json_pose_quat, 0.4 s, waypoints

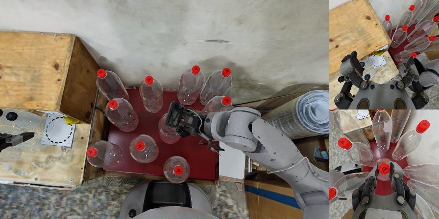R 371 19 322, 20 74 -65, 97 -25 0, 30. L 320 442 466, 66 -39 -64, -50 -87 1, 121. Camera 227 38 974, 27 1 -96, 5 -100 0
{"right": {"position": [0.371, 0.019, 0.322], "rotation": [0.255, -0.719, -0.554, -0.333], "gripper": 0.030}, "left": {"position": [0.320, 0.442, 0.466], "rotation": [0.113, 0.876, -0.232, 0.408], "gripper": 0.121}}

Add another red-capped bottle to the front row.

{"right": {"position": [0.370, 0.020, 0.334], "rotation": [0.257, -0.719, -0.553, -0.333], "gripper": 0.017}}
